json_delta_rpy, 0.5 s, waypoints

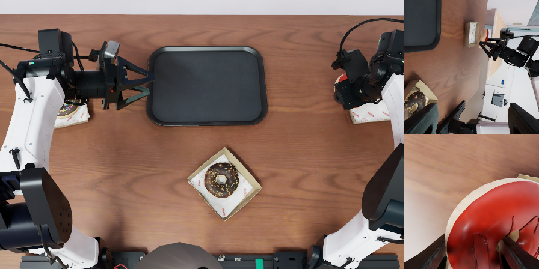R 410 -343 127, 36 4 -93, 36 -93 10, 40. L 366 138 250, 21 -92 -34, 8 -33 94, 54. Camera 2 21 890, 36 -1 -93, 0 -100 1

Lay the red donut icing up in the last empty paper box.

{"right": {"position": {"x": 24.3, "y": -84.8, "z": -30.1}, "rotation": {"roll": -15.8, "pitch": 7.3, "yaw": -14.0}, "grip": 0.37}, "left": {"position": {"x": 0.3, "y": 0.1, "z": -1.2}, "rotation": {"roll": 0.0, "pitch": 0.2, "yaw": 0.0}, "grip": 0.56}}
